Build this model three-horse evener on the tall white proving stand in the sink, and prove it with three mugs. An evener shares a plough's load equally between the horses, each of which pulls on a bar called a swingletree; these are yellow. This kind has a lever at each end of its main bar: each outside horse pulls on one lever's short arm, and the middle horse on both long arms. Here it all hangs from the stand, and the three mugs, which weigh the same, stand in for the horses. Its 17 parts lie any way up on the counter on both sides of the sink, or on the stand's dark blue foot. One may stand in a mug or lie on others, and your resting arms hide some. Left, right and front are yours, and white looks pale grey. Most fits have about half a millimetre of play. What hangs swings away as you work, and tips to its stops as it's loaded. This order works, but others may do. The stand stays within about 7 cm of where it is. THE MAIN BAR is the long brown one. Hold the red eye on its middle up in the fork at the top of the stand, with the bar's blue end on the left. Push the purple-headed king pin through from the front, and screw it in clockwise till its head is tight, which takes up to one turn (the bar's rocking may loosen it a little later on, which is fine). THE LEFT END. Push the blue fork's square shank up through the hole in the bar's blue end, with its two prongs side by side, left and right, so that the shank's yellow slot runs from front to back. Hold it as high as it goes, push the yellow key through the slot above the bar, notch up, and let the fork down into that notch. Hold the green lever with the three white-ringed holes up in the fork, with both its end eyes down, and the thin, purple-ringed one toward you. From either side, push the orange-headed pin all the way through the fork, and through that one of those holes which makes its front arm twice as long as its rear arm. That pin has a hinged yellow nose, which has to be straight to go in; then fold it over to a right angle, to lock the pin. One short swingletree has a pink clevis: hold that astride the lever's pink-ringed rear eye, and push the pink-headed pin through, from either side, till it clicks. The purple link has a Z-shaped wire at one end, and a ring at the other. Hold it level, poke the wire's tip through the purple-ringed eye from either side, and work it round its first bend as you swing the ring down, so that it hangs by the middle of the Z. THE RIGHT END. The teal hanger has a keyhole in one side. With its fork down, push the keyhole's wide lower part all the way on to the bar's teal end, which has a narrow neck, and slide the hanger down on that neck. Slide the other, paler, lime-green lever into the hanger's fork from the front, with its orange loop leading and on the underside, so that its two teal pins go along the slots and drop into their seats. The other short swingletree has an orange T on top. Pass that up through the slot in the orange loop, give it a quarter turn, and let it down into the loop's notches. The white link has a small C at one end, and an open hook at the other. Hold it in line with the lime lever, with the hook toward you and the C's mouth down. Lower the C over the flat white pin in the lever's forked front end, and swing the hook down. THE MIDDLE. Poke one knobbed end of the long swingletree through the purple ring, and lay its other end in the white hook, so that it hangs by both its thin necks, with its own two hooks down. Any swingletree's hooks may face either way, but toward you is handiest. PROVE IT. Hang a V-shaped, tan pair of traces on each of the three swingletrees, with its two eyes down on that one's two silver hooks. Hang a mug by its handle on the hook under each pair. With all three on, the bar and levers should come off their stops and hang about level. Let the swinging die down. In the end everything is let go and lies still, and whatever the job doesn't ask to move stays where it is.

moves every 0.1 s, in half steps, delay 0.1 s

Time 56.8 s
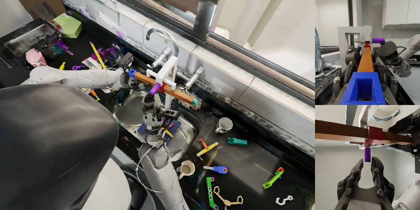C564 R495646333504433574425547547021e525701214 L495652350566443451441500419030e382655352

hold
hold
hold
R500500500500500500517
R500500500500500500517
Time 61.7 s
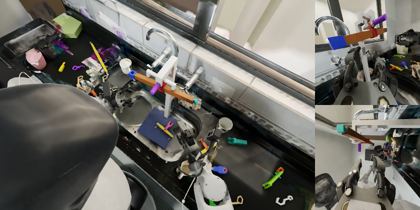C564 R522662310459481589492598517033e548660175 L481667350585447503514517402033e358659342

R536518481487498468500 L491452477521478488500
R545518477486500463500 L498450474522476482500
R545518477486500463500 L506458474520478480500
R542518477486500463500 L517466475519478479500e535552494
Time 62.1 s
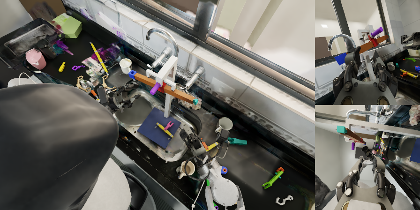C564 R528665306455500589514599507033e548652171 L480657346578438507532529410033e359661341

R545516477487500465500 L524472478518478477500e546564492
R544516476485500466500 L527482483517478475500
R545516477485500466500 L530486483518478474500
R544516478486498463500 L532484482518478474500
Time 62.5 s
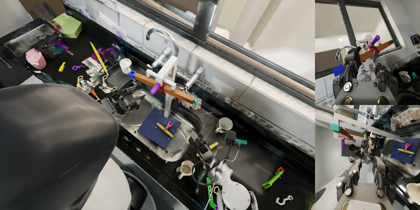C564 R536668301456520588538592498033e547644168 L484651342565424509552535422033e369673340

R544516478487500465500 L532484482517478475500e568568468
R542514477487500465500 L532482482518478474500e568570458
R542516477485498466500 L530486490516476474500
R542514477487498465500 L529484492514480478500
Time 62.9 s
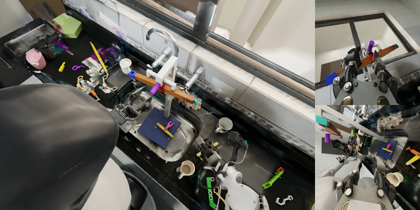C564 R544672296462540584561579489033e546640166 L490647338548412506569534436033e383685334

R544514478487500465500 L524484495510482483500
R541514478485500466500 L516478501506490491500
R538514477487498465500 L511476509
R538514477487498465500 L510472507e509514481
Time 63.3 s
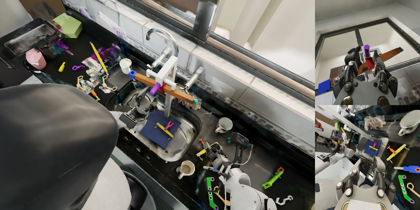C564 R552675292474557578579559483033e545638165 L495643336539408504578530445033e392692327

R540514476485498466500 L508470504e507520473
R538514477487498468500 L500482507496498498484
R538514477488500467500 L499494506497498500484
R522508486493500480500 L500500503500498500490
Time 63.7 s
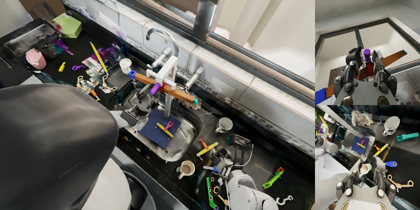C564 R560678287489569571591535480033e545636165 L496639337539408504578530445024e394694324

R518508487493500483500 L498500501500500500481e503522466
R524512485490498480500 L498500501500500500481e503526456
R521512485490498480500 L498502504497498500482
R511506492495500489500 L500502503500498500483
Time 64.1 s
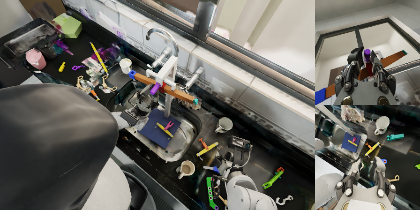C564 R564680284499575567596520479033e544635164 L496639337538408504578530445018e394697320

R508504494497500492500 L500500503500500500483
R513504493497500490500 Le504524455
R511506492496500491500 Le507526448
R510508493496500491500
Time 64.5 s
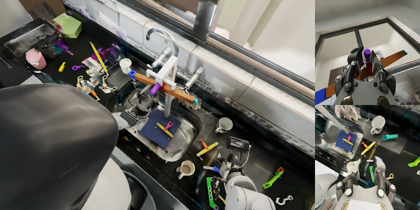C564 R566680283505576565597512479033e544634164 L496639337538408504578530445018e394699317

R510506493496500491500
R508504494497500492500
R511504495497500492500 Le506516464
R508504497 Le508518460
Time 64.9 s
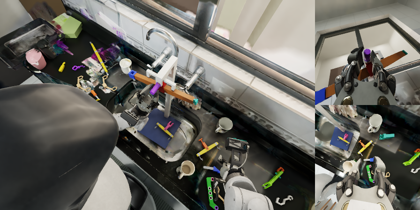C564 R568681282509578562598505479033e544634164 L496639337538408504578530445018e395700314

hold
hold
hold
hold
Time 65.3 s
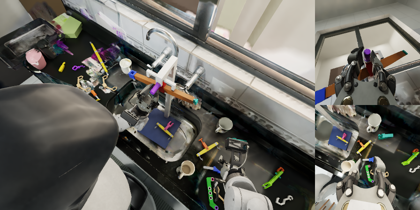C564 R568682281510578562598504479033e544634164 L496639337538408505578530445018e396701311

hold
hold
hold
hold
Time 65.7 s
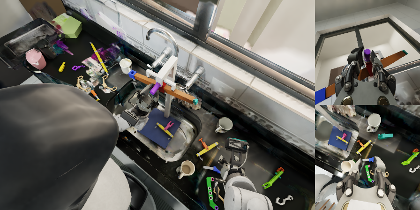C564 R568682281510578562598504479033e544634164 L496639337538408505578530445018e395702310

hold
L500500500508500511490
L503502500516500525490
L502502499521500532490
L502502499521500532490
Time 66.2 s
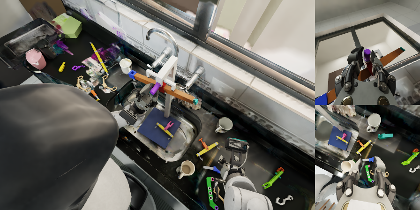C564 R568682281510578562598504479033e544634164 L496639337548413498574542448018e390700314

L502502499521500532490
L502502499522500531490
L502502499522500531490
L500502500522500534490
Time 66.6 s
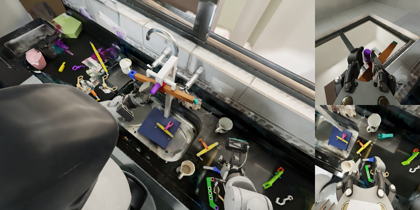C564 R568682281510578562598504479033e544634164 L497639337567427486562565456018e378693323

L500502500522500534490
L500502500522500531490
L500502500522500531490
L500502500523498532490
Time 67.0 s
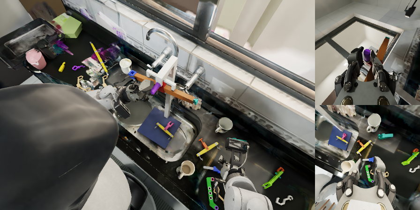C564 R568682281510578562598504479033e544634164 L498639336581447476544583467018e368684330

L500502500523498532490
L500502500522500531490
L501502502521500532490
L501502502522500534490
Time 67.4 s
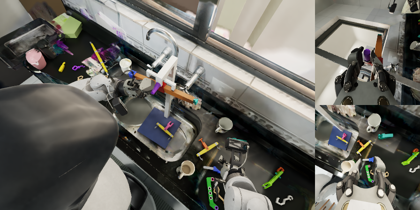C564 R568682281510578562598504479033e544634164 L498640336591471470524595481018e362673336

L500504500523500532490
L500502500522500531490
L500502500522498531490
L500502500522498531490
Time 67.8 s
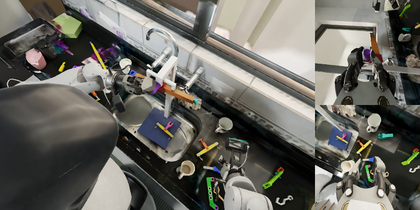C564 R568682281510578562598504479033e544634164 L498641336595498468501600496018e360664341

L498502501522500531490
L500502503523500532490
L500502503523500532490
L501500502522500531490
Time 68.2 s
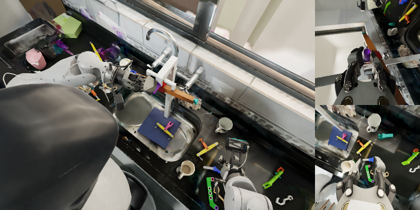C564 R568682281510578562598504479033e544634164 L498641336592525470478597511019e364657346

L501500502522500531490
L501502502522500531490
L501502502521500532490
L501502502521500532490e536424523
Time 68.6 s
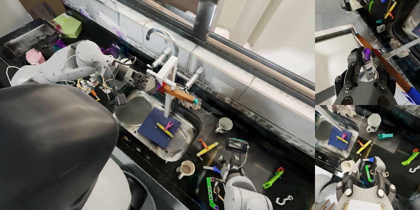C564 R568682281510578562598504479033e544634164 L498642336584549476456587525019e371649351

L503504500521500532490e517380517
L501504502523500532490
L500504503525500534490
L500504503525500534490
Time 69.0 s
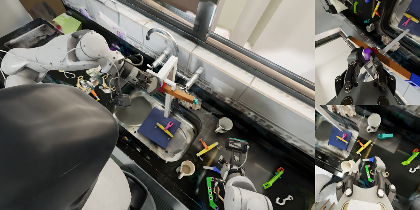C564 R568682281510578562598504479033e544634164 L498642336570569484438570535019e376627353

L500504503525500534490
L498504501525500534490
L497504502523502532490
L497502502523502532490
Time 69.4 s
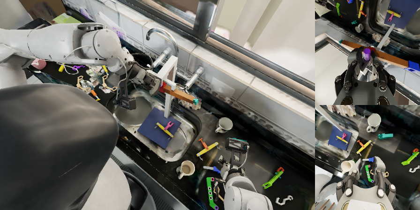C564 R568682281510578562598504479033e544634164 L498643337552585495425548545018e383601346

L497502502523500532490e556398427
L498504504525498534490e562408423
L498502504515500521490
L500504503505500506490
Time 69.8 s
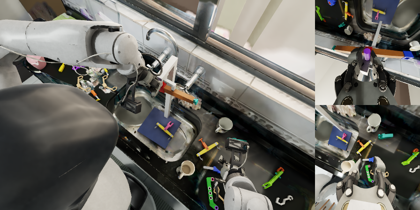C564 R568682281510578562598504479033e544634164 L497643337533594509417524550019e393584335

hold
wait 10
L498504501501500502507
hold
hold
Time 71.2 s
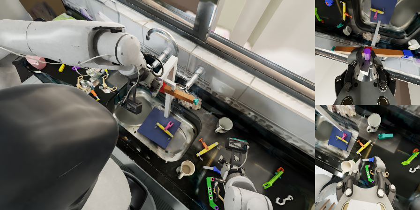C564 R568682281510578562598504479033e544634164 L497643337531595509417522551019e394582333

hold
hold
L498504501501500502514
L498504501501500502510
L500502503501500502506
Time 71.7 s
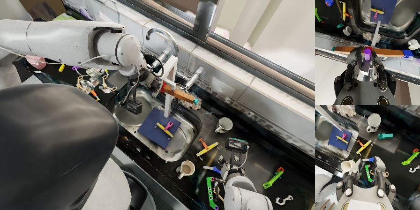C564 R568682281510578562598504479033e544634164 L498643337531595509417522551026e395582333

L498502504
hold
hold
L500500503500498500505
L500500503500498500505
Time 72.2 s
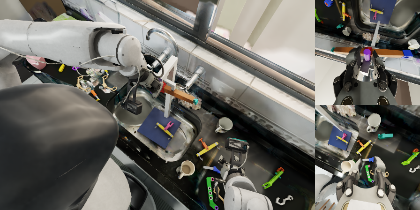C564 R568682281510578562598504479033e544634164 L497644337531595510417521551030e395582333

hold
hold
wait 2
L497492500
L494484499
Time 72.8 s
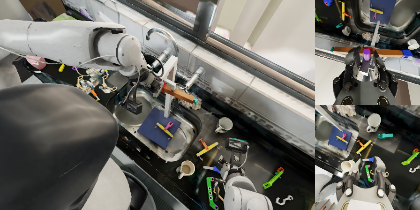C564 R568682281510578562598504479033e544634164 L497643337530595510416522551033e395582333

L489468498
L486458498e483464456
L493470500e487468462
L496488505
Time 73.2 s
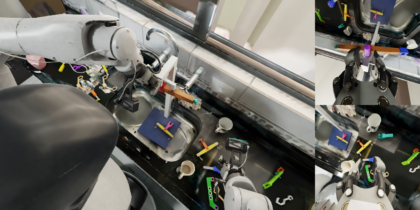C564 R568682281510578562598504479033e544634164 L495638336531595509417522551033e393579329

hold
hold
hold
R499502496496504508500 L475506513504496502500
R497506490495508516500 L451512531508488504500
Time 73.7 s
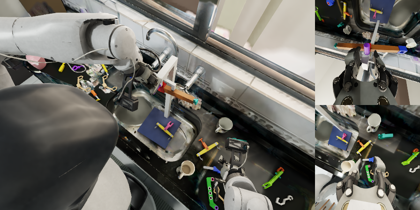C564 R568682281510578561598505478033e544634164 L494637337530595511416521550033e391577327

R499504491497510520500 L438512540509484506500
R501502494497506512500 L457508526505490504500e472480468
R502502496497506512506 L457508526505490504500e473476460
R500504493497508520506 L444510538510486507500
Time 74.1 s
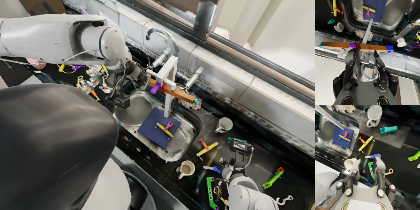C564 R568684279504581558595514473034e544636165 L484640343526595517412516544033e385576325

R500506490495510521500 L438512540509484506500
R501504494497506512500 L458508528505490504500
R500502497498506514500 L457508526505490504500e481484464
R500504493496508518500 L446510532506486505500e477480455
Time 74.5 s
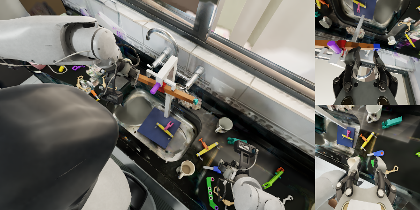C564 R568685277497583555591525467038e545638165 L474642350521595524408511537033e379575321

R500506493497510520500 L435512540510484507500
R499502496498506514500 L457508526506490505500
R500504493495506514506 L457510526504490505500e488490469
R500506493495510516506 L445514533505486506500e489486461
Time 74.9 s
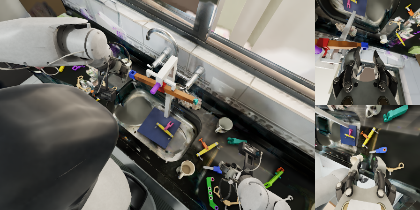C564 R568687275490585553586534461039e546640166 L464644356515594530405505529033e375572315

R501506494496512518500 L435516540507484507500
R500502497497506512500 L459512525505490504500
R500502497498508511500 L459516522501490504500e502488472
R502504496497512512500 L447520529500488507500e510484463
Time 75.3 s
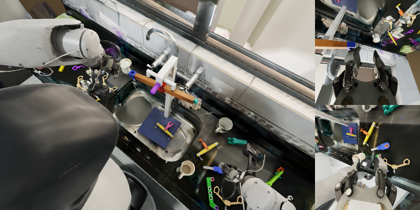C564 R569688274485585550579541454043e547642168 L453647363508594534402501521033e373571310

R504508492493514515500 L434522538503484510500
R500504497495508511500 L459514525502488506500
R502502499497508510500 L459518522499490506500e518488477
R503504498495512511500 L448526528497488510500e527484473
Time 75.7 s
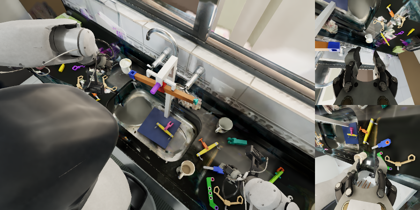C564 R569690272481586548571546447043e547644169 L443650368501594535401496513033e374569306

R505506496494516512500 L433528534498482511500
R503502500496510508500 L458520521497490507500
R503502500495510506500 L459522522497490507500e531490488
R504504499493514507500 L450528526496488508500e541488488
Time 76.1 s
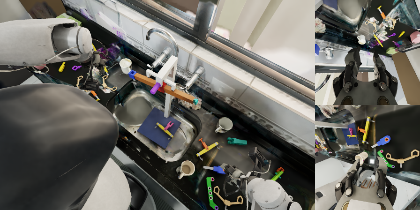C564 R570691271480586546563547438043e548646170 L433655374493594533401491505033e377567303

R506506501493516507500 L436530534497484512500
R504504502495512504500 L458520523499488508500
R504502502495512504500 L459522522497490507500
R507504500492516503500 L448526528496488508500e531498509
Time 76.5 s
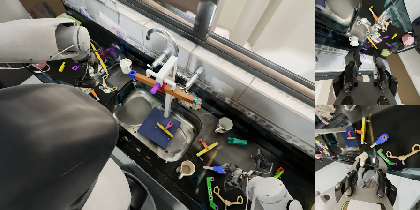C564 R572692270482588544554546430043e549648172 L423660379484594530401484496033e383566303

R508504501492518503500 L439532532495484511500e538500515
R502502503495512504500 L456520522499488508500
R505502504494512502500 L458522521497490507500
R508506501491518501500 L448526528496488508500
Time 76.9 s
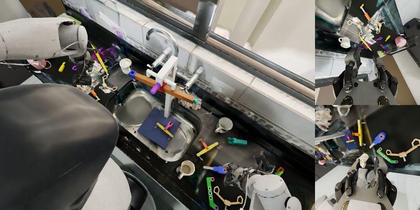C564 R573693270485590541544543421043e550650173 L413665384477593527403479489033e387567306

R508504504492520503500e508498514 L439532532495486511500e529510533
R504502505495512504500e507492510 L459524522496490508500e530506520
R508504504494512502500 L459522522497490507500
R510510503491516501500 L450528526497490507500
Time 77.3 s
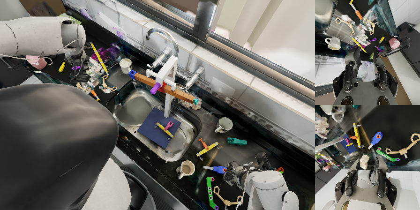C564 R575695269488592537534539414043e551650176 L403670390469593522405473482033e391568312

R506514505490518503500 L439534532497488510500
R504508505492512503500 L461524521497492507500
R514508499492512503500 L461526521
R511500502492514499500e507418507 L475518516
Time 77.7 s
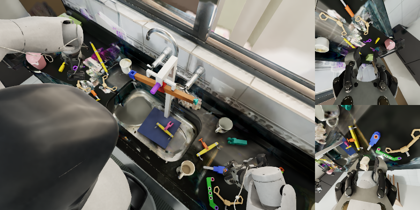C564 R575699270487594533525535410043e553646178 L394675395464591519408468477033e392571318

R511504502489518498500e507392520 L466526517500496500500
R512508503486522498500e507380534 L457532526
R521508495486522498500e504396529 L461528518e498514521
R532518487483526497500e503406538 L462530520502502499500e491512519
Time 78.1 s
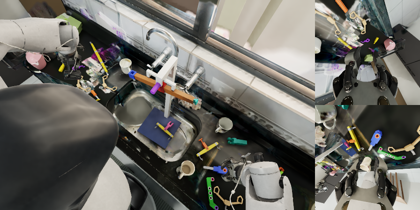C564 R574702272486594530519532407043e554635182 L386680399464591519408469476033e389574322

R535524487482526498500e504422546 L457538529506506498500
R526528496483520500500 L447548529505506496500
R508520504490510503500 L466532517502504496500
R504530502488510504500e504480544 L466532517504506495500
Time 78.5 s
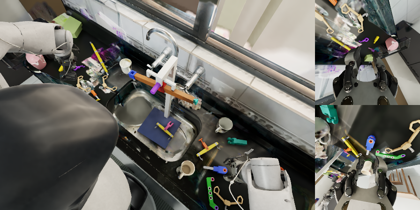C564 R578707271489597522503522403043e555623190 L378687404466591523407471479033e385577327

R504538505487514507500e507480554 L461540528507512493500
R506546505485516506500 L450548526506512491500
R505532504488510504500 L466534517503508493500
R504532505489510505500 L464534519504506495500
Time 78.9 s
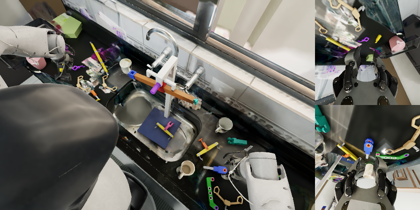C564 R579714271486598515492514401043e557621200 L371694410473592530404477486033e379581330

R503538508489514508500e502492560 L460540529507512493500
R505548504485516506500e502498570 L447550526506512491500
R508532501488510504500 L463534517504506495500
R503514500494502502500 L463534517504506495500
